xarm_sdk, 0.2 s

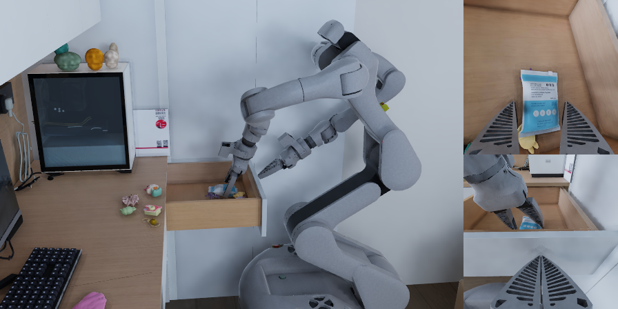R 221 -243 -54, 82 0 -57, -1 -100 -1, 0. L 374 -201 -83, 32 -27 -91, -15 -96 23, 90. Camera 561 1720 768, -10 -93 -34, -99 11 0
right.set_servo_cartesian([221.0, -242.5, -54.3, -179.3, -54.9, -1.1])
right.set_gripper_position(0)
left.set_servo_cartesian([373.6, -200.7, -82.7, 165.7, -20.5, -3.5])
left.set_gripper_position(638)

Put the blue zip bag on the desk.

right.set_servo_cartesian([221.0, -242.6, -54.1, -179.3, -54.9, -1.1])
left.set_servo_cartesian([376.7, -204.3, -89.9, 165.4, -21.1, -3.3])
left.set_gripper_position(630)
